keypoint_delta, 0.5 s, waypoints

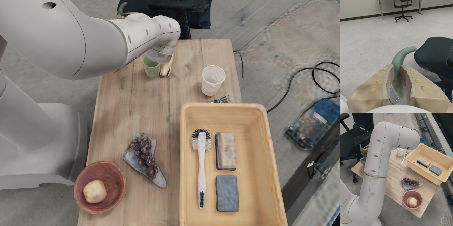R -171 561 673, -54 33 77, 83 9 55, 21. Camera 784, 1 89 46, 100 -1 0

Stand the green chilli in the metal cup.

R493505508522491519488490495
